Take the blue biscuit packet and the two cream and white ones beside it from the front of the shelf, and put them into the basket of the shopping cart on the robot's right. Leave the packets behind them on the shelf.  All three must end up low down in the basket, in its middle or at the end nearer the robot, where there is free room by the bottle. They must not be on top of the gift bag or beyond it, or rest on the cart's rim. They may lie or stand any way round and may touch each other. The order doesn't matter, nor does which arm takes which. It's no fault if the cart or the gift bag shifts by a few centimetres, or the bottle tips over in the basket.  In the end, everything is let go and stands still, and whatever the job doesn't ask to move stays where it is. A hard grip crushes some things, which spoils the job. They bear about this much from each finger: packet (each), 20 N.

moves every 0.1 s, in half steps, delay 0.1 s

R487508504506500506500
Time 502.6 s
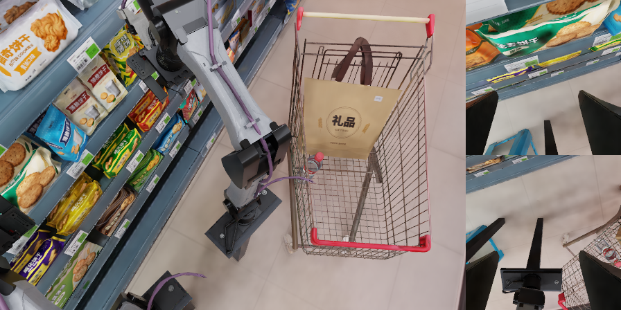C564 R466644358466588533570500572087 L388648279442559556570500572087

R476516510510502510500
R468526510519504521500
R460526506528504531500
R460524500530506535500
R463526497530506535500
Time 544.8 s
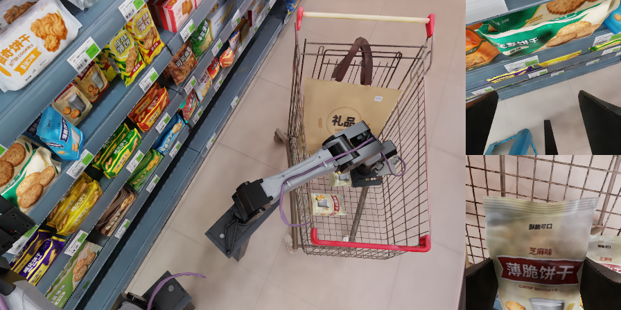C564 R624790361533594507502506400074 L388648279442559556570500572087

R501560504
R504548504
R506538506
R504530504
R500526503
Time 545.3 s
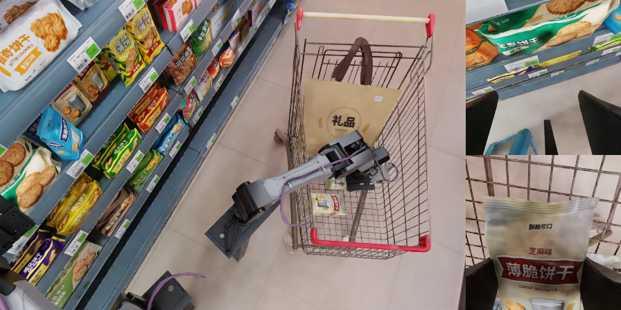C564 R624800361534594507500507400074 L388648279442559556570500572087

R499522501
R497522500
R497522500
R496522499494500500500
R494520497494500500500
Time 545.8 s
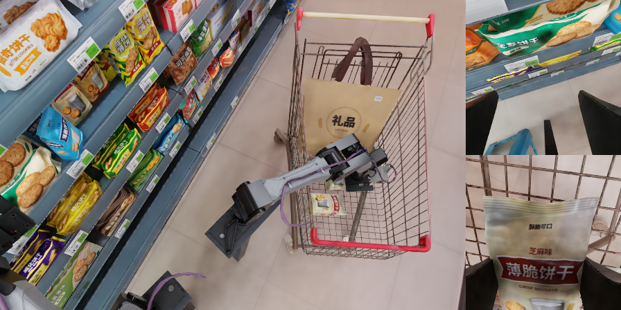C564 R625804362535594507500508400074 L388648279442559556570500572087

R494514497494498500500
R494508497494498500500
R497504497494498500500
R499504499
R499504499
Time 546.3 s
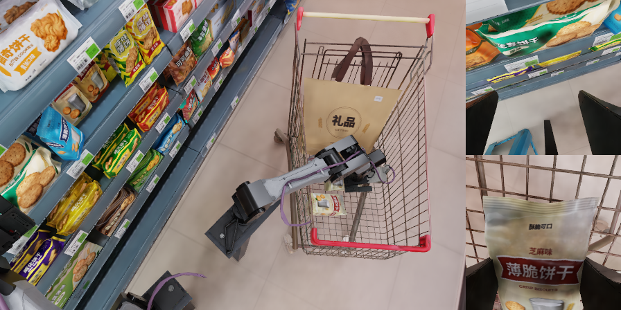C564 R625805362535594507500508400074 L388648279442559556570500572087

R494506497
R493506496
R494504497
R497502497
hold
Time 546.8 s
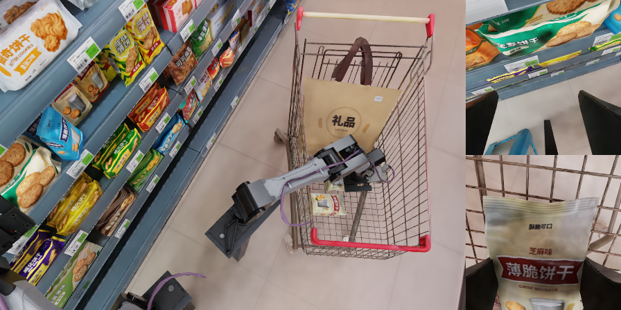C564 R624806362534594505500505400074 L388648279442559556570500572087

hold
hold
hold
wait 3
R500500500500500500514
R500500500500500500513
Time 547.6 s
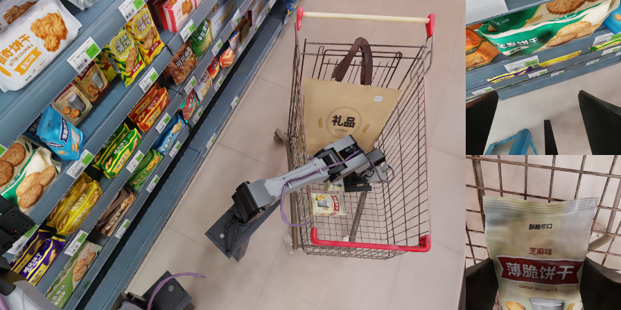C564 R624806362534594505500505400078 L388648279442559556570500572087

R500500500500500500509
hold
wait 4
R496494499
R493486499
R487470496
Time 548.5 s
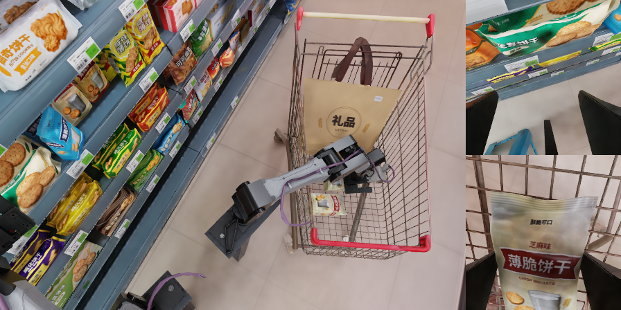C564 R623807361534594505500505400086 L388648279442559556570500572087

R490446499
R503406506503500494500
R516376513504500490500
R518344513507492484500
R516328513507482479500
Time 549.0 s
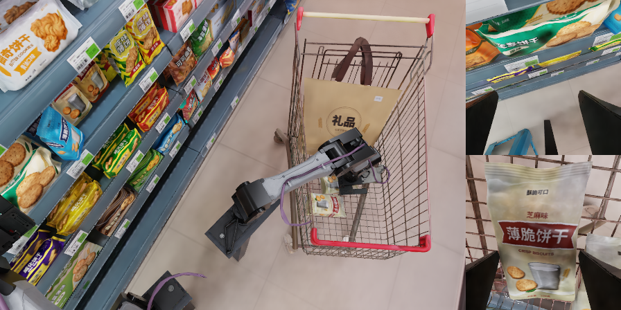C564 R616796359531595504502503400086 L388648279442559556570500572087

R509320506505468475500
R504322501504460473500
R491328492504452473500
R483334486504448473500
R469342475505446475500
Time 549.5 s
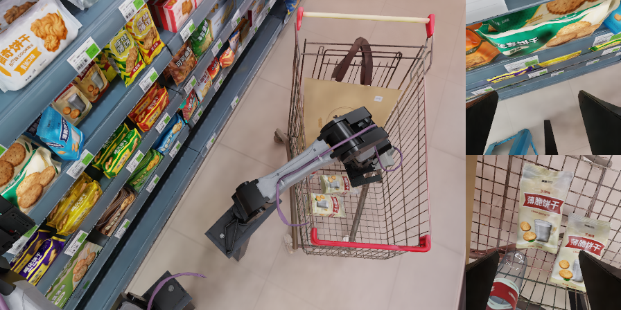C564 R614765357544589513525502403086 L388648279442559556570500572087

R462346468508446474500
R446354464510446476500
R436360468513446476500
R421368484514444477500
R412372495517444477500
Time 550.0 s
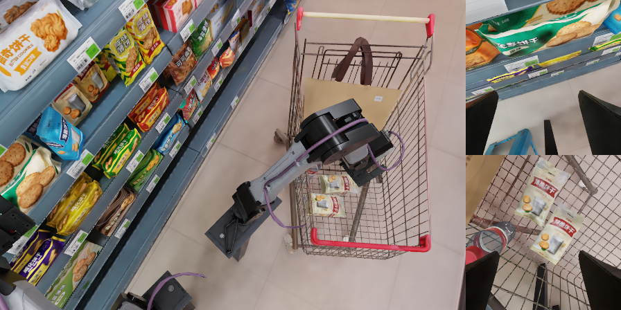C564 R601737349549581532554500416086 L388648279442559556570500572087

R404378506518444479500
R395382512520444480500
R391388519520444483500
R388392528523444483500
R386396533525444486500
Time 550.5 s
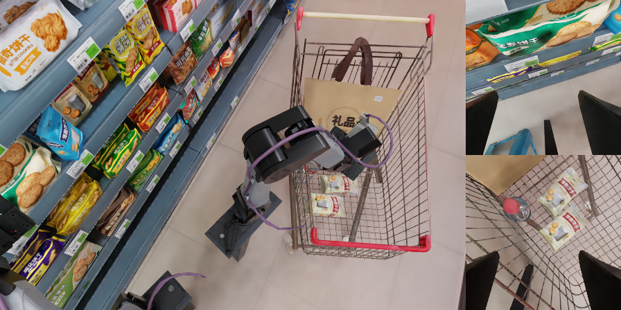C564 R582714349544572553578499437086 L388648279442559556570500572087

R379400540527442487500
R376402543528442488500
R373404543531442488500
R372406542531444491500
R369410539531444494500
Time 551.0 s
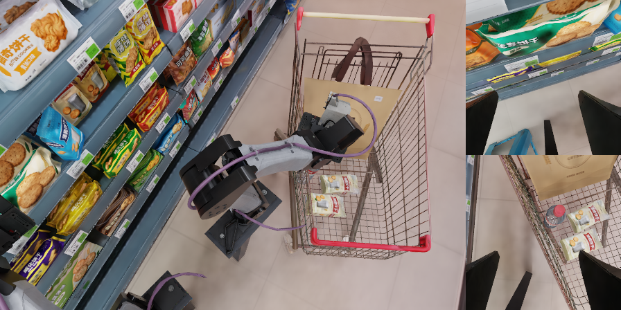C564 R559694355527560575594499467086 L388648279442559556570500572087

R369412539531444497500
R370406540531444497500
R376400540533448498500
R379400538533450498500
R390416526528458503500
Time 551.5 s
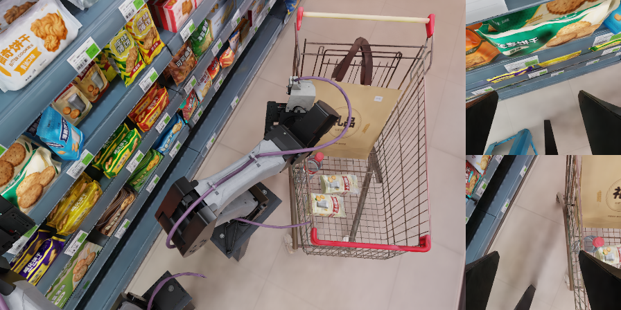C564 R534678362499547588600499501086 L388648279442559556570500572087

R398430518524464507500
R408440513521468510500
R408444511520470511500
R408442508518470510500
R408444505517470511500
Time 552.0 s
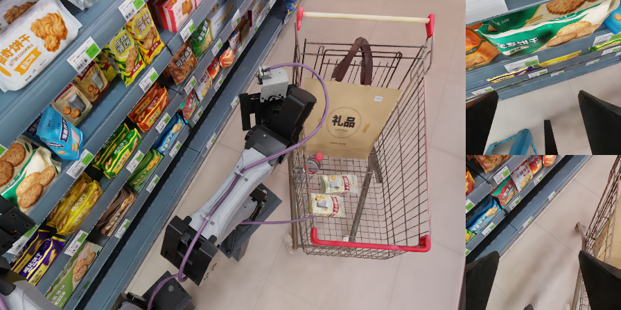C564 R515668365477537590597498525086 L388648279442559556570500572087

R409448501517472511500
R411452496517474511500
R414458494516476513500
R415468489513478513500
R416480485509480514500
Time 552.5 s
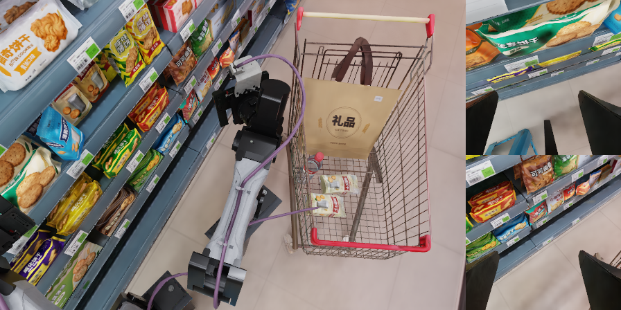C564 R496659366455524586588497547086 L388648279442559556570500572087

R418490484506480514500
R422502479503482514500
R423508478503482514500
R425508476504482513500
R426512475503482514500
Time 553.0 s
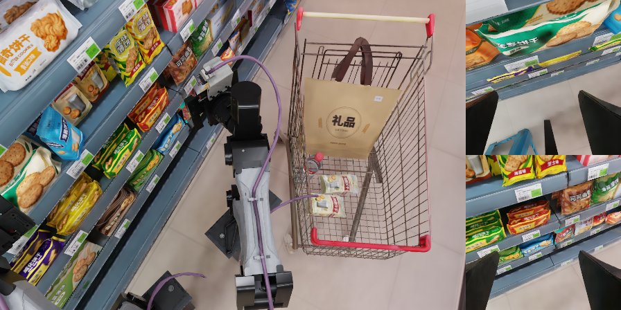C564 R476655361436514576576497565086 L388648279442559556570500572087

R428514474503484514500
R431516474503484514500
R432516472501484513500
R432518472501482513500
R431522474500482511500
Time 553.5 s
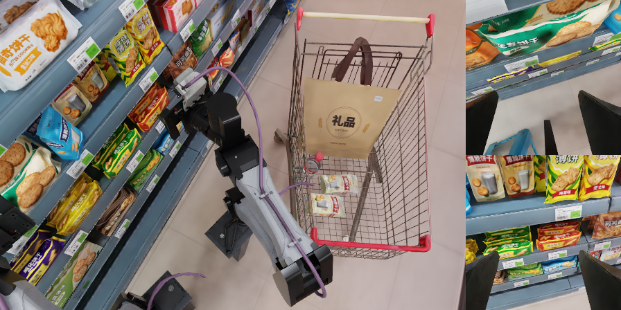C564 R459654354422503562562497578086 L388648279442559556570500572087

R429530472497482511500
R428530471496480510500
R429528469496480510500
R429528469497480509500
R428526468497478509500
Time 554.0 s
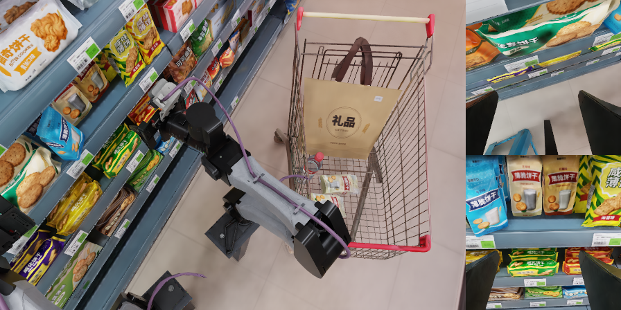C564 R442655348412493547547498588086 L388648279442559556570500572087

R428528468497478509500
R429528467496476510500
R429526464494474509500
R429528464494474506500
R428520462496474507500
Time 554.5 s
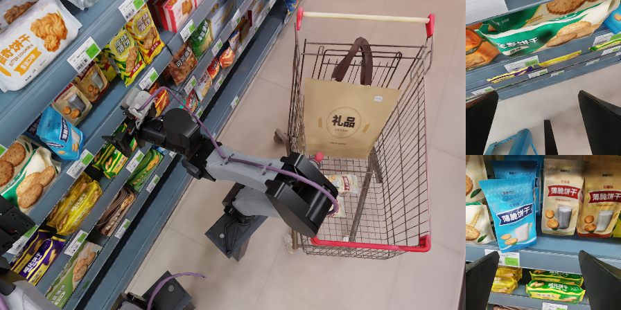C564 R425659343406487532533499594086 L388648279442559556570500572087

R432508464497476509500
R439494468497478509500
R450484473499482510500
R465482479499486510500
R472486483499490507500
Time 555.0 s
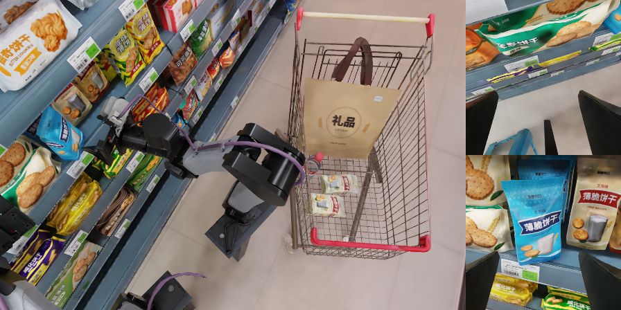C564 R412662339404484522522500597086 L388648279442559556570500572087

R474484486497492506500
R476482487499494507500
R480482489499494507500
R482484490500496506500
R482484493499496504500
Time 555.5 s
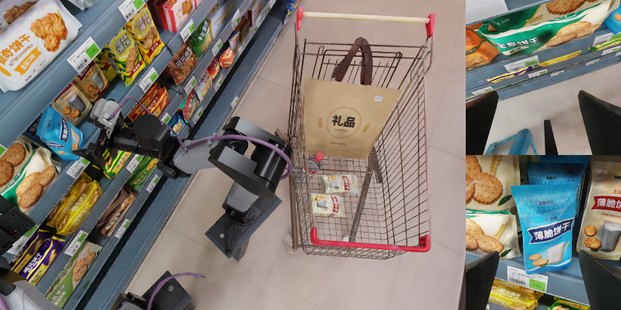C564 R408662337403484518519500598086 L388648279442559556570500572087

R482482493499498507500
R486482497499498507500
R493486499
R497484500
R499482499
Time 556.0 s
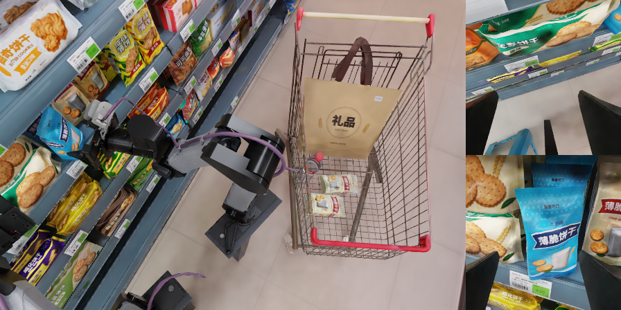C564 R405662336403484517517500598086 L388648279442559556570500572087

R499482499
R499482499
R500486500
R501492499
R501494499
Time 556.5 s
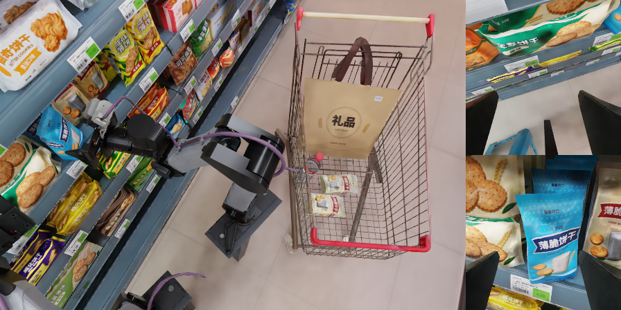C564 R405661336403482517517501599086 L388648279442559556570500572087

R501496499
R501496499
hold
hold
hold
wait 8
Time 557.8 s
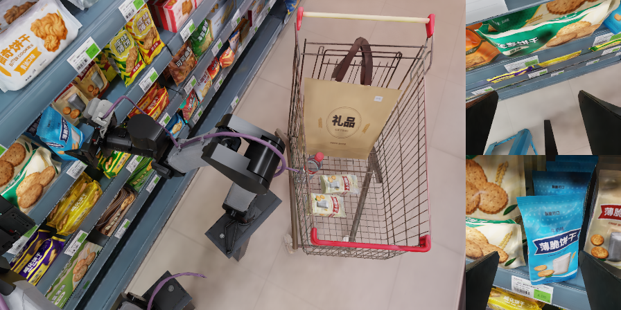C564 R405660336403481517517502599086 L388648279442559556570500572087

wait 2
R482500510
R466498517500502497500
R465502516
R466518517499502493500
R466524517499502493500
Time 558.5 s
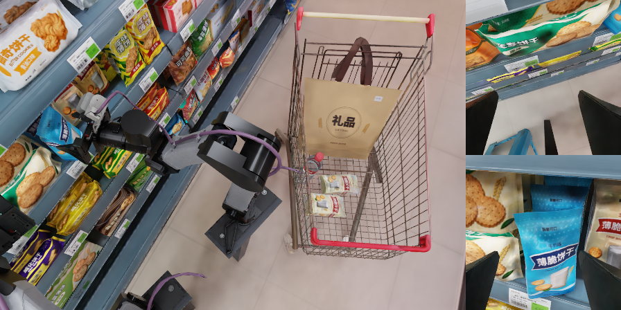C564 R401657337404479517517501598086 L388648279442559556570500572087

R466526517499502493500
R472524514499500493500
R476522513500500494500
R477522511
R477524511499500493500
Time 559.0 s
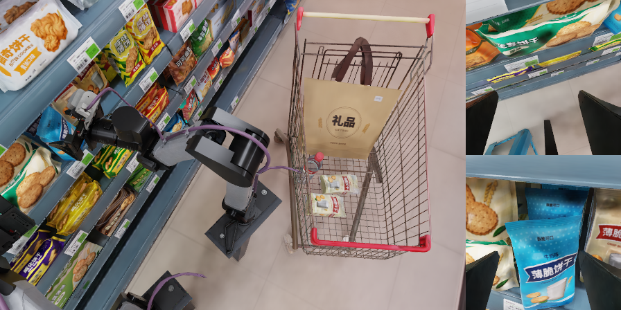C564 R396657340404480518518501598086 L388648279442559556570500572087

R477522511500500494500
R477520511
R482526510499500493500
R487524507499500493500
R492524506500500494500
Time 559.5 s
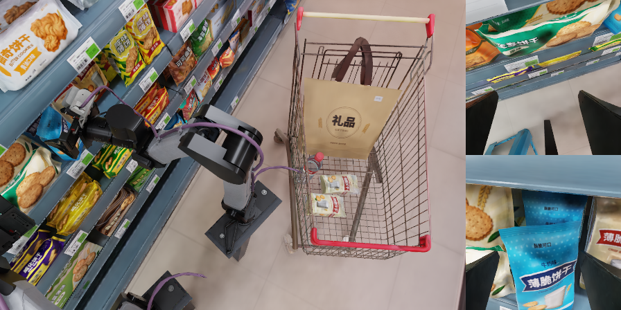C564 R394657341404480518518501598086 L388648279442559556570500572087

R492524506500500494500
R492526506499500493500
R492524506499500493500
R494518506
R497510503
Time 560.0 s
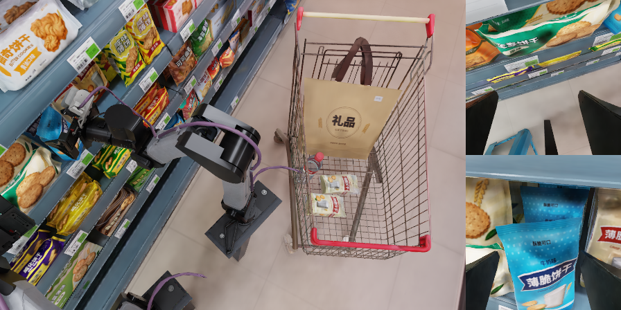C564 R393659341403482518518502598086 L388648279442559556570500572087

R499506501
R499504501
hold
hold
hold
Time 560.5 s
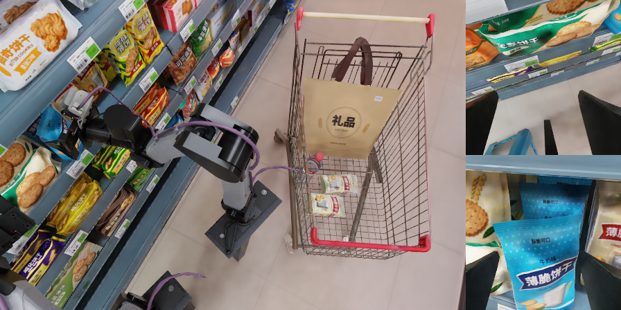C564 R393660341403483518518502598086 L388648279442559556570500572087

hold
R497500509
R493500518
R487500518500492500500
R486502517500482500500
R482502507500474500500
R482504502499470499500
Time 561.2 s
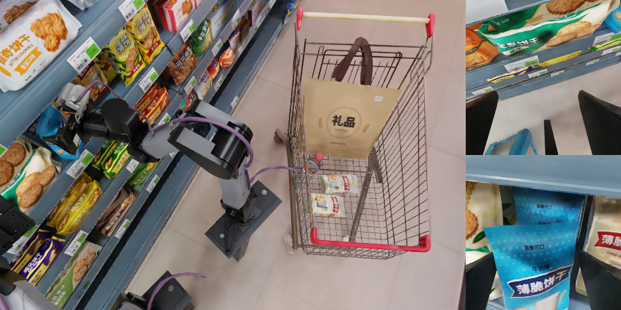C564 R389660345402482513513500599086 L388648279442559556570500572087

R487504496497476500500
R490502493497478500500
R489502494497480500500
R487500499496480501500
R492500500496486501500
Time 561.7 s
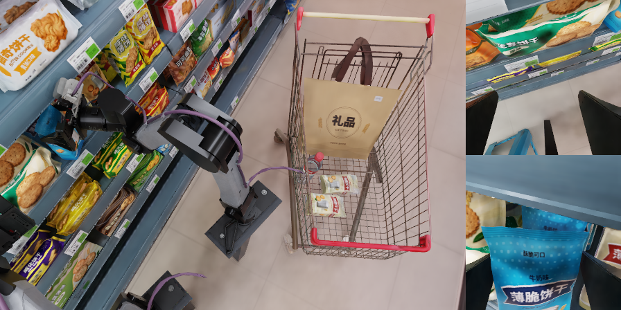C564 R386660344402483498498500600086 L388648279442559556570500572087

R494502497496490501500
R493500496497492500500
R494500500497494500495
R497502500496496499495
R500508503494498497490
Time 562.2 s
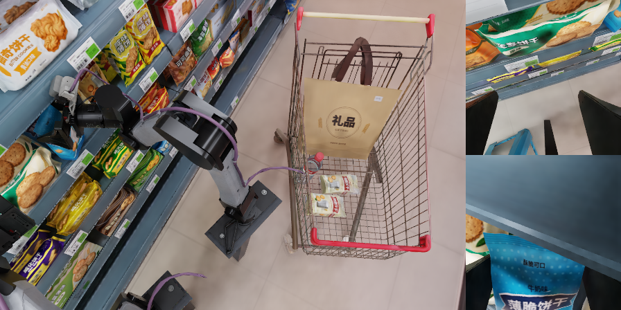C564 R384659344402482493493499600083 L388648279442559556570500572087

R500508503496500499490
R500508503496500499490
R500508503494500497490
R500508503494500497490
R500508503496500499490
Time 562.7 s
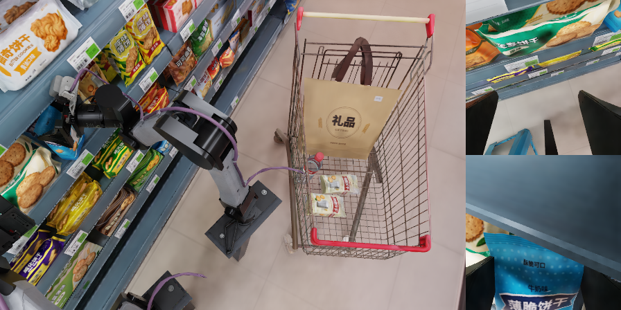C564 R385659344402482493493499600077 L388648279442559556570500572087

R500508503496500499495
R500506503494500497495
R500506503494500497495
R500506503496502499505
R499506504
